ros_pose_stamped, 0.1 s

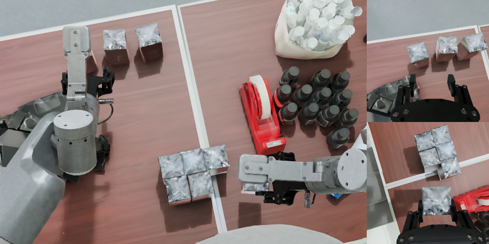R 234 -125 203, 15 46 -87, 97 -24 4, 41. L 492 154 177, 66 -6 -75, -14 -99 -4, 53. Camera 138 40 1253, 21 -4 -98, -18 -98 0
right_pose: {position: {x: 0.2344, y: -0.1247, z: 0.2028}, orientation: {x: -0.759, y: -0.601, z: -0.209, w: 0.137}}
right_gripper: {position: 0.0413}
left_pose: {position: {x: 0.4923, y: 0.1540, z: 0.1770}, orientation: {x: 0.933, y: -0.071, z: 0.352, w: 0.006}}
left_gripper: {position: 0.0532}

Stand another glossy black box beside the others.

right_pose: {position: {x: 0.2234, y: -0.1222, z: 0.1800}, orientation: {x: -0.733, y: -0.630, z: -0.216, w: 0.140}}
right_gripper: {position: 0.0000}
left_pose: {position: {x: 0.5117, y: 0.1599, z: 0.1705}, orientation: {x: 0.937, y: -0.025, z: 0.349, w: -0.002}}
left_gripper: {position: 0.0530}
